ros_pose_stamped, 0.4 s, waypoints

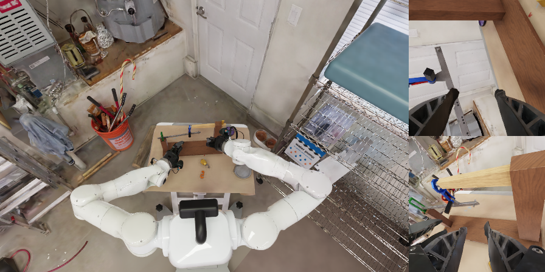R 483 -60 252, 61 49 -62, 30 -87 -39, 21. L 492 101 158, 83 -44 -34, -25 25 -94, 52. Camera -99 3 1283, 50 -3 -86, -3 -100 2
right_pose: {position: {x: 0.4833, y: -0.0603, z: 0.2518}, orientation: {x: -0.898, y: -0.071, z: -0.360, w: 0.244}}
right_gripper: {position: 0.0209}
left_pose: {position: {x: 0.4918, y: 0.1005, z: 0.1581}, orientation: {x: -0.386, y: 0.722, z: -0.477, w: 0.320}}
left_gripper: {position: 0.0516}

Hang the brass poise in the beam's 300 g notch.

right_pose: {position: {x: 0.4443, y: -0.1807, z: 0.2414}, orientation: {x: -0.799, y: -0.213, z: -0.521, w: 0.212}}
right_gripper: {position: 0.0212}
left_pose: {position: {x: 0.4696, y: 0.0393, z: 0.1268}, orientation: {x: -0.393, y: 0.841, z: -0.276, w: 0.249}}
left_gripper: {position: 0.0527}
